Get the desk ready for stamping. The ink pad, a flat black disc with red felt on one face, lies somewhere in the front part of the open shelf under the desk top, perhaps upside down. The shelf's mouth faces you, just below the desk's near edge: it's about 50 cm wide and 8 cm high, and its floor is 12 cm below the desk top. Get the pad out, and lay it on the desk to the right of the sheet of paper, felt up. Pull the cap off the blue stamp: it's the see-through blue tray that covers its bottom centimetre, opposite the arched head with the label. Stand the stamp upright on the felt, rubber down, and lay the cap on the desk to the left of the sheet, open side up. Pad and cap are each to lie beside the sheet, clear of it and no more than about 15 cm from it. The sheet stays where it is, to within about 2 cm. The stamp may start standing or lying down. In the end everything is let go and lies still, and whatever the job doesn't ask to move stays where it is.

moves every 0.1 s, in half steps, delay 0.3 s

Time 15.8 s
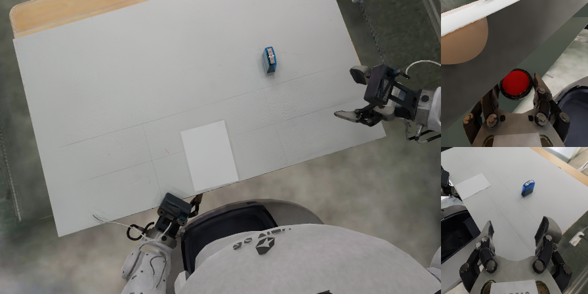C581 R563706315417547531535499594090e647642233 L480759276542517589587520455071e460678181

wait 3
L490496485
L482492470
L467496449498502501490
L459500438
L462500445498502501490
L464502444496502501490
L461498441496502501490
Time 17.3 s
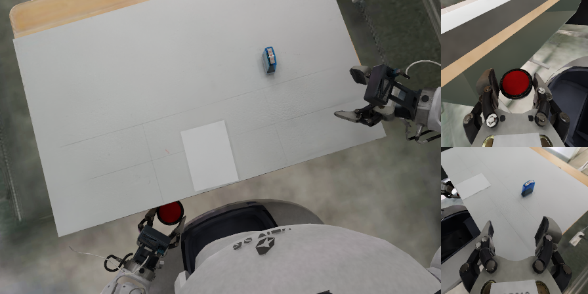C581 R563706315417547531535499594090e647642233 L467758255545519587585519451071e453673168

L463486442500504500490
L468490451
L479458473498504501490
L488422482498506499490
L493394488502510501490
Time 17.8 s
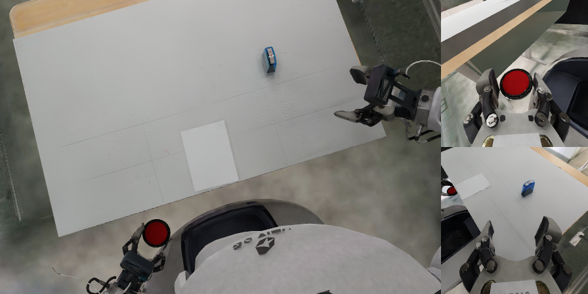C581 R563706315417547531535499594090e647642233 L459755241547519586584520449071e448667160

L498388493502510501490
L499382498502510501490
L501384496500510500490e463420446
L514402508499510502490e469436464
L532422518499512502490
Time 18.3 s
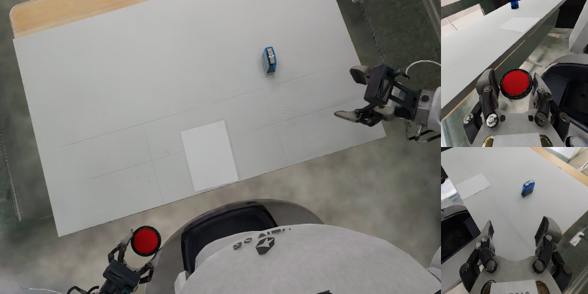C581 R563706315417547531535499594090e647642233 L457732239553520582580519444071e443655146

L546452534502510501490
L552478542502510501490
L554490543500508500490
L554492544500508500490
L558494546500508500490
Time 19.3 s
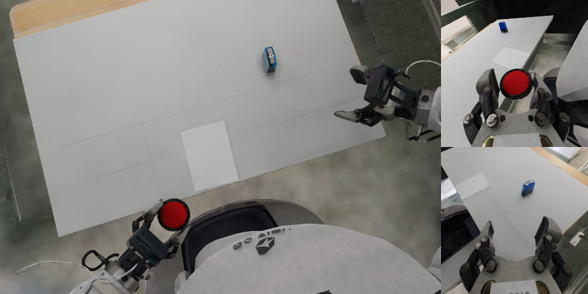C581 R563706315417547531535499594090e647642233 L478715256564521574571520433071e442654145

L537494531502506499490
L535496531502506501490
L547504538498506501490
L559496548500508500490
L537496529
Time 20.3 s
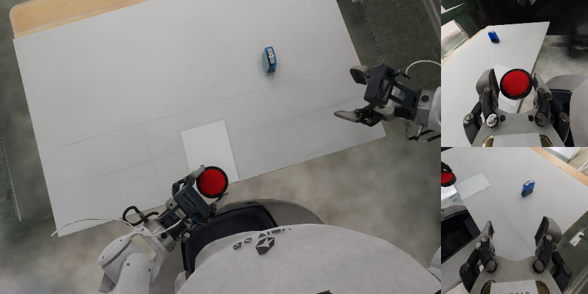C581 R563706315417547531535499594090e647642233 L500716274571524567564519426071e449668159

L546504536498508501490
L559498548500508500490
L537498529
L535500529500504500490
L546504536498506501490
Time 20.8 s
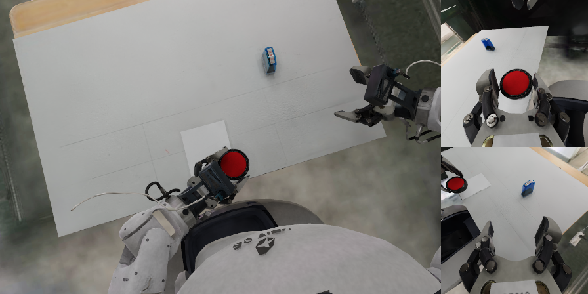C581 R563706315417547531535499594090e647642233 L512716284574524563560519422071e453673169

L560498546500508500490
L535498529
L529514521500504500490
L529528521498506501490
L526522520
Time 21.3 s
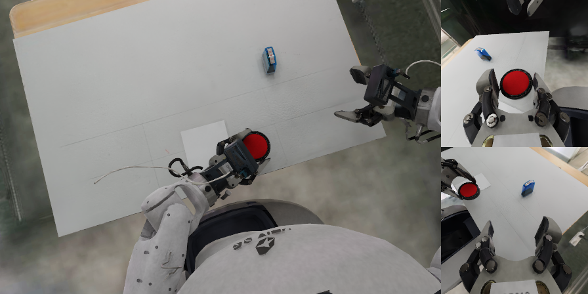C581 R563706315417547531535499594090e647642233 L522716292577524560556520420071e458677180

L511524512
L503528503
L501528498
L500522500
L502518501
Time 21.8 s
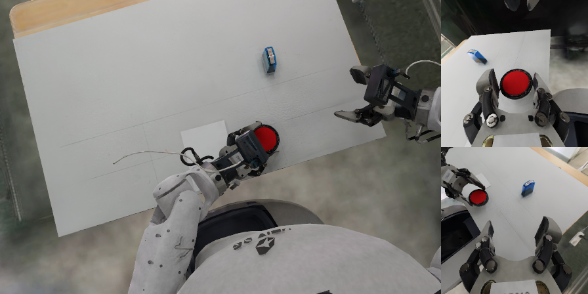C581 R563706315417547531535499594090e647642233 L526722296578525557554519418071e460679186

L502516501
L502510501
L500510500
L500510500
L500512500
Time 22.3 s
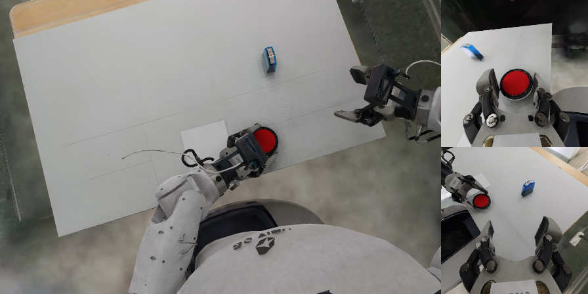C581 R563706315417547531535499594090e647642233 L526727295578526557554519418071e460679188

L500508500500500500518
L500502500500500500518
L502500501500500500514
hold
hold
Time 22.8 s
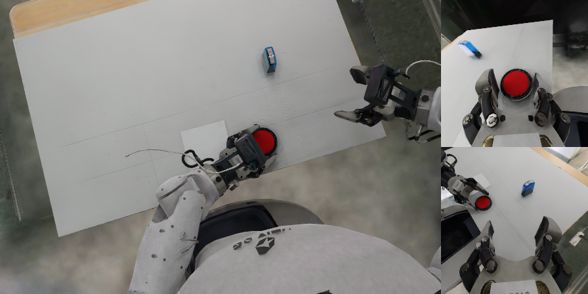C581 R563706315417547531535499594090e647642234 L526729296578526557554519418085e460679189

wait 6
R479506521500492494495 L498476499
R459512540500482485495 L498454499
R461512543501480484500 L498450499
R462514545499482483500 L477458491501494498500
R450512550498480485500 L457460482497490495500
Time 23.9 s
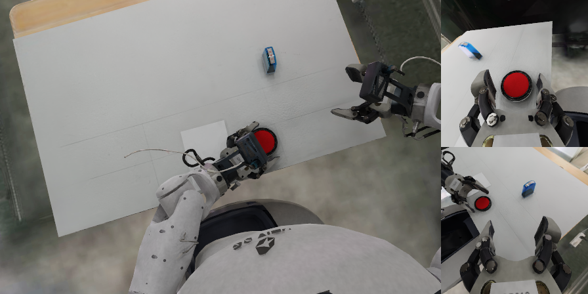C581 R558707319418550526529498596086e645643240 L527724296578526557554519418088e460679187

R448500552502482492500 L455468481497490497500
R454498553502482492500 L448474479499488498500
R457506550499482489500 L439476474497486495500
R450504552499482489500e439524576 L432482470495486496500
R450506550499480489500e442498585 L432482470495484495460
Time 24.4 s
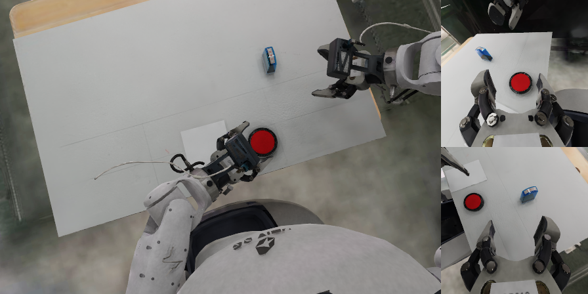C581 R549712329422562510511497599085e635653257 L519715293574524562560517422088e459677178

R455508549499478487500 L430484470497484495460
R455510549499480487500 L430488470497484495465e479476450
R477506531500488492500 L429490471497484495484e478474452
R497502512501496496500e491466531 L430494470497484495494
Re503478511 L430494470495484495500
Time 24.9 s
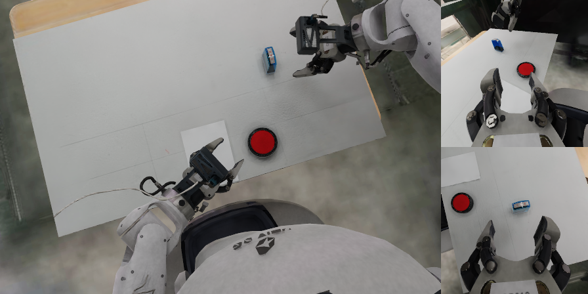C581 R537714341428569496493499600085e623654275 L502710286566523572571511431047e456672165

R504502501 L428498469495484495500
L428502469497484495500
L434504471497484495500
L457502482499490498500
Re501480511 L467504484499494498500
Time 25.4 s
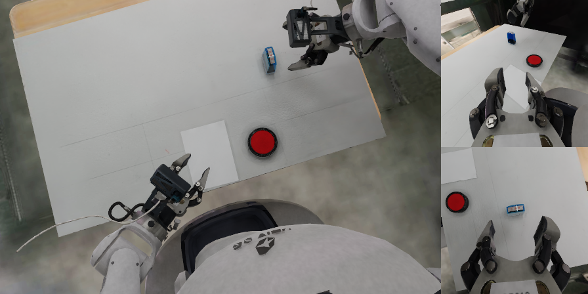C581 R537714343429570495492498600085e620647282 L485709278557521580581504441041e454666155

Re501476513 L465504486499492496500
R506500502 L465508484499492498500
L473506486
L476506489498496499500
L480504490499496498500
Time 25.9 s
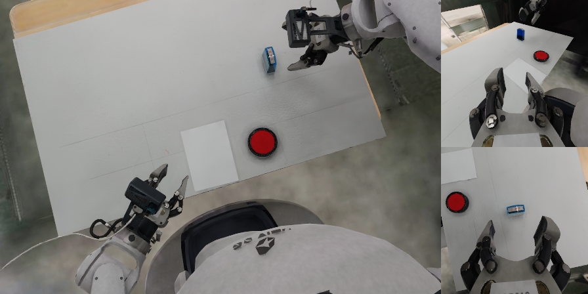C581 R536714342429570495491499600085e621645283 L476710274551520584586501448041e453663151

Re499480510 L484504491
Re499478510 L486504492500498500500
L486504492500496500500
L484504491
L489502495
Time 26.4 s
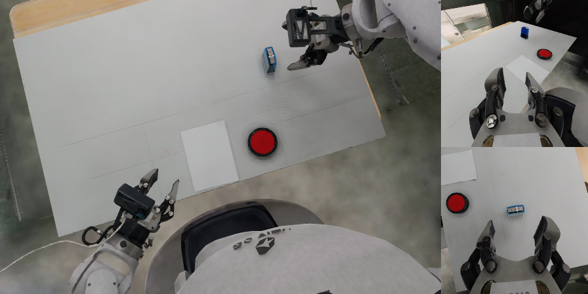C581 R536714342429570495492499600085e621643284 L471711273548520585587500451041e453662149

L495500496
Re498488508
Re498488506
hold
hold
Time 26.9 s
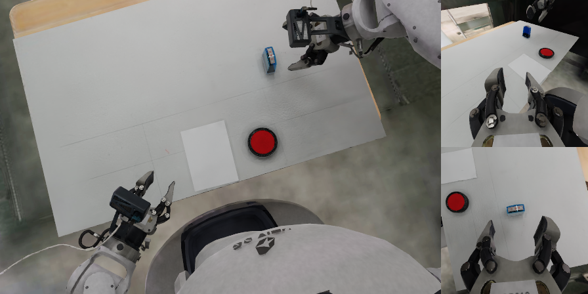C581 R536714342429570495492499600085e621642284 L470711272547520586588500452041e453661149

hold
hold
hold
hold
hold
R486520498
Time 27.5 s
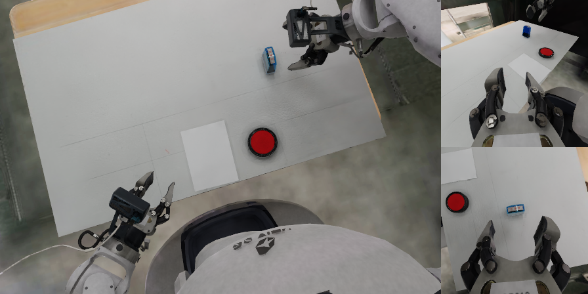C581 R536714342429570495492499600085e621641285 L469711272547520586588500452041e453661148

R474534497501498498500
R475532493
R480526496
R484524499
R485524496e482498512
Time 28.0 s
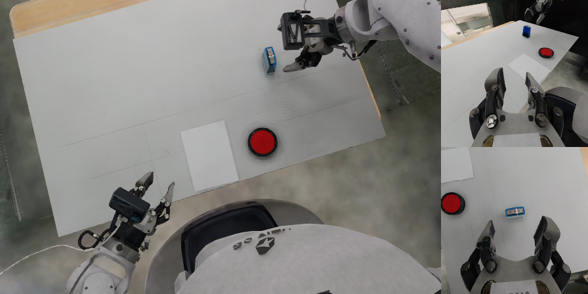C581 R533718342429570495491498600085e618642286 L469711272547520586588500452041e453661148

R488516497e488492511
R494512498
R490510499
R490512499
R490514497
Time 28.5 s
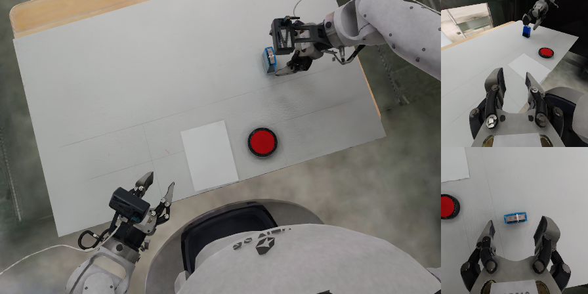C581 R530722342429571495491498600085e615643288 L469711272547520586588500452041e453661148

R491514495
R491512495e489494509
R495508496498500499460e491492508
R500504500498500499460
R500502500500500500462
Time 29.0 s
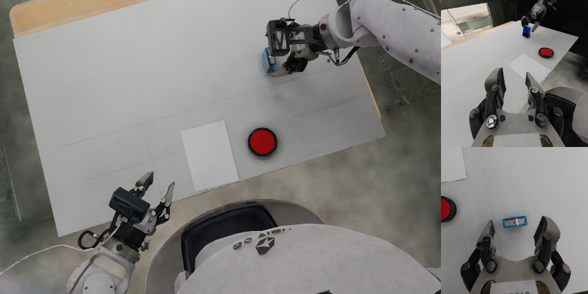C581 R528725342429570495491499600085e613644289 L469711272547520586588500452041e453661148

R498502499500498500482
R497502497500498500486
R499502498500500500486
R499502498501500498486
hold
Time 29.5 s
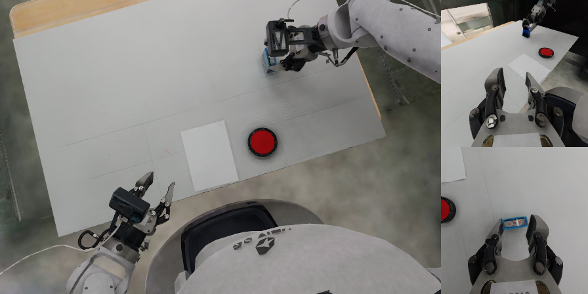C581 R528725342429570494491499600049e612643289 L469711272547520586588500452041e453661148

hold
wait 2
R506476500 L508502509501496498500
R510452501 L514504516501494498500
R487444486501508502490 L523508521501494498500
R463450469501514502490 L523508521501494498500
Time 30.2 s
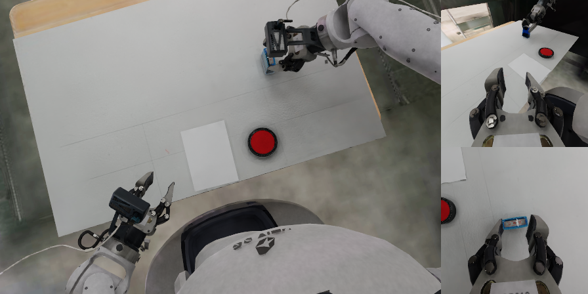C581 R528725341430571494491499600049e614642289 L469711272547519586588500453041e454661149

R451466446500514500490 L522506519
R447472445500516500490 L518506516500496500500
R449478446499514502490 L515504515502494501500
R449482444499516502490 L515506513
R449482444499518502490 L516506515501496498500
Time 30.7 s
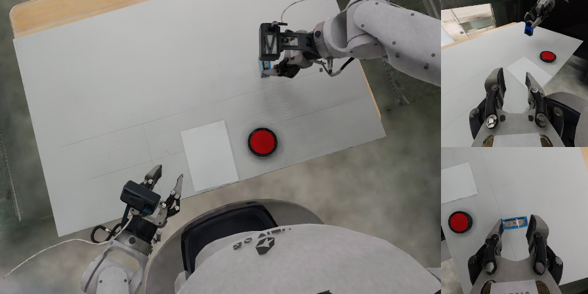C581 R521715334431572504504499600049e620639286 L474713276543519588590499456041e458664151

R449482444499516502490 L515504515
R451482446499516502490 L516504515501496498500
R448480443499516502490 L516506515500494500500
R448480442498514501490 L516506515
R446480441499514504490e477532502 L516504515501496498500
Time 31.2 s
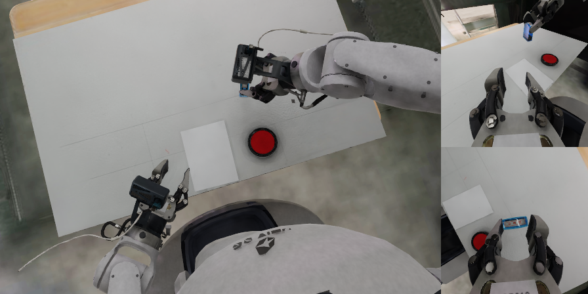C581 R510712322433572516521498598049e620641285 L477714279540518590592499460041e461665153

R447480445499516504490e473538501 L515504515502494499500
R451484446499514504490 L517504513
R466488465499508502490 L512504510
R473490470499506502490 L508502509500498500500
R476490474499508502490 L508504509
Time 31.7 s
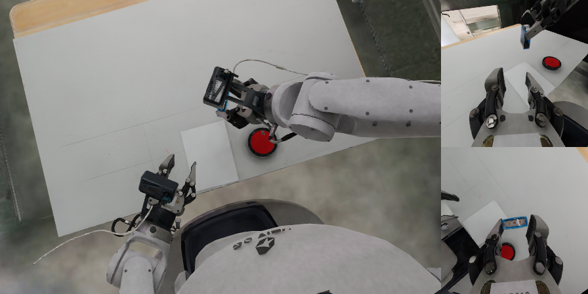C581 R498708309435572526536498593049e615647286 L481715282536517592593499463041e464667154

R473492470499506502490 L510502509
R479494477499506502490 L507502506500498500500
R483494481 L507502506
R486494484499504502490 L507504504
R487494486 L505502505501498498500
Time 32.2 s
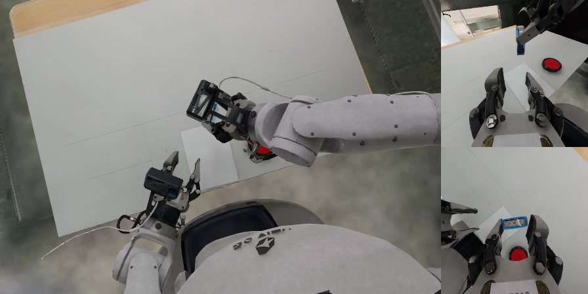C581 R493706303437571531542498591049e610650287 L482715284535517592593499464041e466668156

R488498484500502500490 L505502505
R489496488500504500490 L505500505
R487496486 L505500504
R492496491 L505500504
R497498495 L503502503
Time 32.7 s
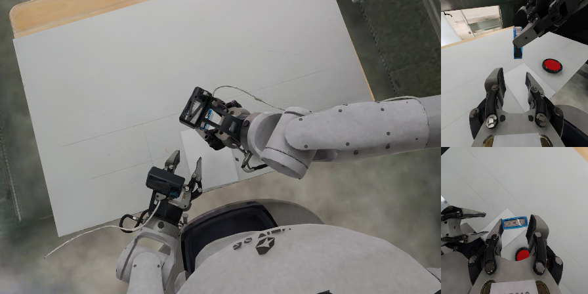C581 R490706300438571533545498589049e607652288 L483715284535516592594499465041e467668156

L503502503
hold
hold
hold
hold
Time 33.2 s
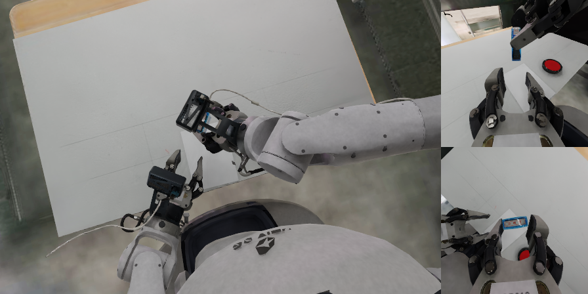C581 R490705299437571533545498589049e606652288 L484715285535516592594499465041e467668157

L509502519500496500500
L515502534500494500500
L515498527
L510500524
L508502523
L508500523
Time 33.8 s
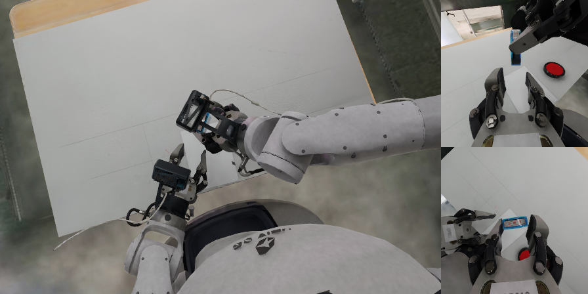C581 R490705299437571533545498589049e606652288 L486715289532516593595499468041e469670160

L506500514
L505500512
L504500514
L504500516
L504500514
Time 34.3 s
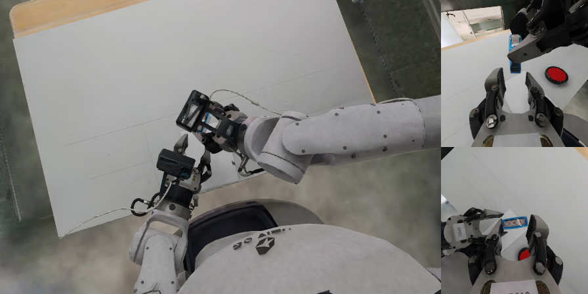C581 R490705299437571533545498589049e606652288 L487716294532516593595499468041e471672164

L504500514
L504500509
L501500504500498500468
L500502500500498500468
L501502498500500500480
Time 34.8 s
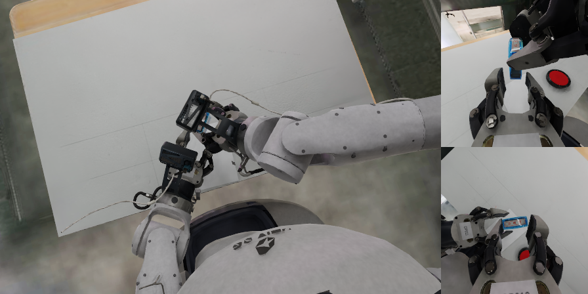C581 R490705299437571533545498589049e606652288 L488716297532516593595499468041e471673166

L501502498500500500488
L501502498500500500488
L501502498500500500488
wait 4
R499498502501500504490 L500502500498500491490
Re505504495 L500502500498500491490e489502501
R500496500501502504490 L500502500499500489490
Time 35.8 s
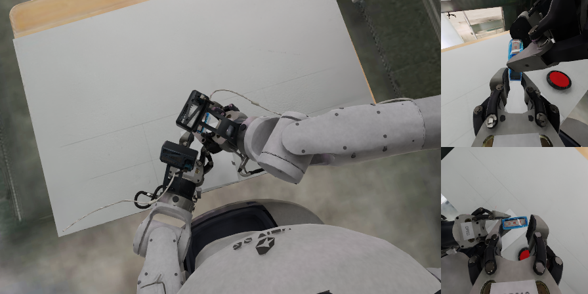C581 R490705299437571533545499589049e606652288 L488716297531515594595499469022e471673166

R499496502e505502495 L499500502500500494490e484502504
Re505502497 Le477502502
R499494502501500504490 L498502501501500496490
R500494500e509500496 Le480502505
R500492500498500506490 L498504501502500494490
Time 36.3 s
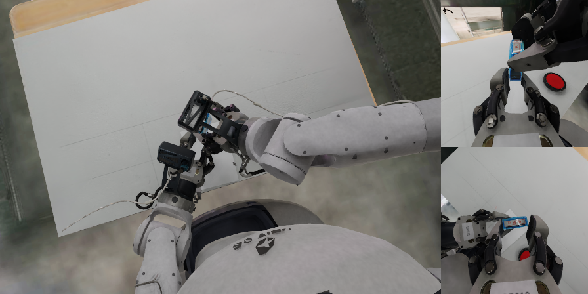C581 R490705299436569533546499589049e607653287 L489716297532514594595491469022e469673166

R500492500e509500496 L496504501e482502505
R500484500 L496508501502500499490
R498486499e502498501 L494508500e482502505
R496478501 L492512500502498501490
R496470499500498500490 L492512500
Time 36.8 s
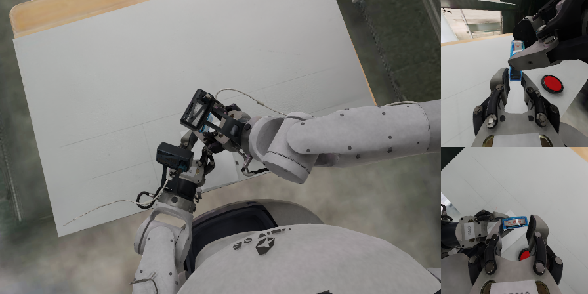C581 R490704299435568533546501589049e608653286 L490715297534509594594488468022e465674167

R494466500 L492516500
R491464502 L488518499495498505490
R489464501 L487522496494498507490
R489464501503500503490 L487524496494496507490
R489464503 L487526494493498504490
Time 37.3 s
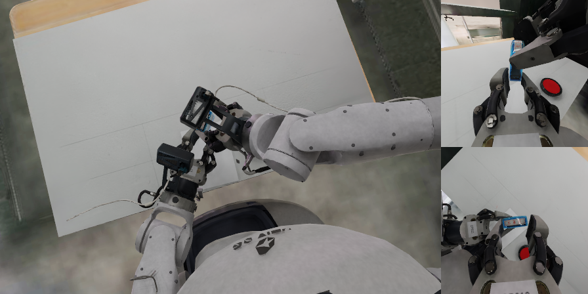C581 R491702299437571532546501589048e608651287 L491713298534505594594488467022e464674168

R491474504501498502493 L495514496
R493478504501498502494 L495510496
R500494500
hold
L500500500
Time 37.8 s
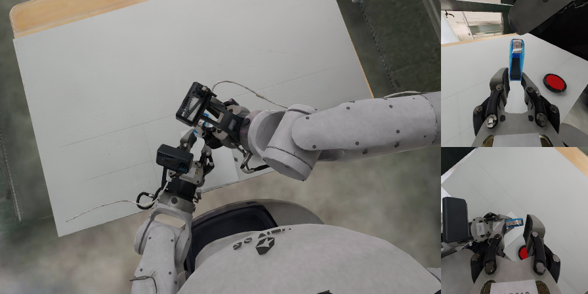C581 R489695299436569532545501589035e607650289 L489717297533509594594490468022e463674168

R500500500
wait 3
R500500500500500500531
R500500500500500500531
R500500500500500500519
hold
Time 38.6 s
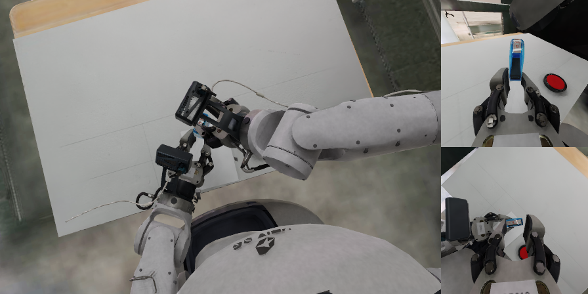C581 R489695299436569532545501589046e607649289 L489717297533509594594490468022e463674168

hold
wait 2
R498512499507492512500
R496524499514484525500
R507544496512484524500 L498500499498500506490
R507542496509488521500 L496500499495500509490
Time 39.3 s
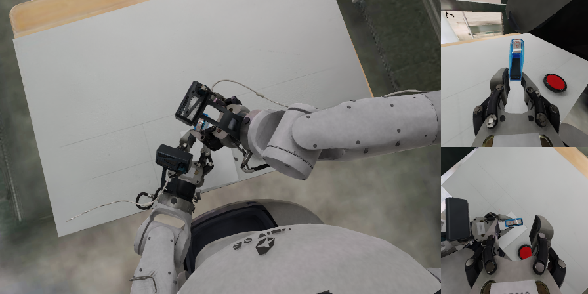C581 R488694299431565532542500591065e609650288 L489717297533509594594490468022e463674168

R507532498505492512500 L496496499496500507490
R507528498 L499496498498500506490
R504520499 L499498498498498506490
R502520499502500501500 L499500498
R501518498 L501500498497500503490
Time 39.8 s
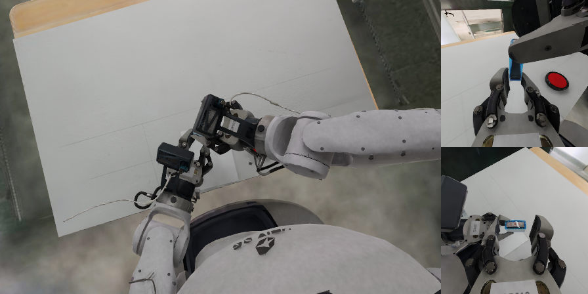C581 R488701299419551529533499594065e616653282 L488716297532513594595494468022e463674167

R499518496 L499500498
R499516496 L499498498499500504490
R499512496499498502500
R501508498499498502470
R502506499500500500470
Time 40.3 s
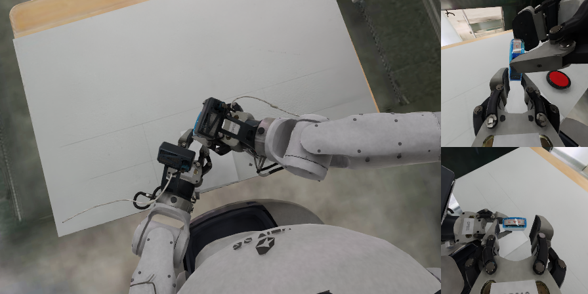C581 R488705299419550530533498594065e615654281 L488716297532515594595497468022e463673166

R502504499500500500481
R502504499500500500487
R502502501500500500487
R502502501501500498487
hold
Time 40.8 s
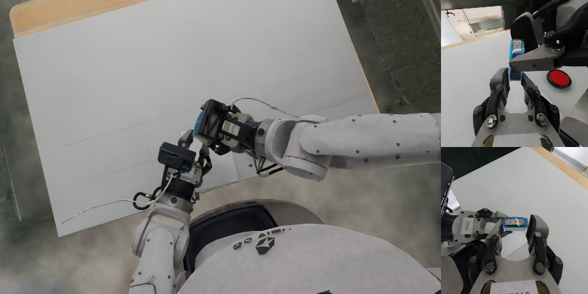C581 R488706298418549529533499595049e615654281 L488717297531516594595497469022e462673166

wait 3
L499498502500500500514
L499498502500500500508
L499498502500500500505
hold
hold
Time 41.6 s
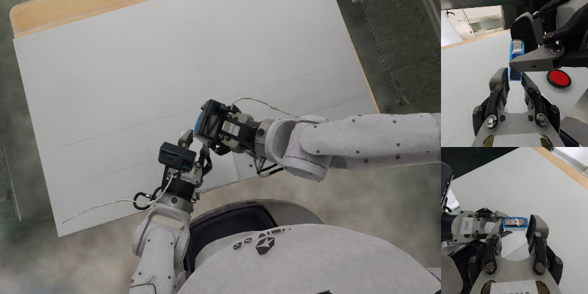C581 R489706298418550529533498594049e615654281 L488716297532516594595497468030e462673166

hold
L500506500
L499510502
L499508502500500500479
L502502501500500500479
L500500500500500500488
L500500500500500500488
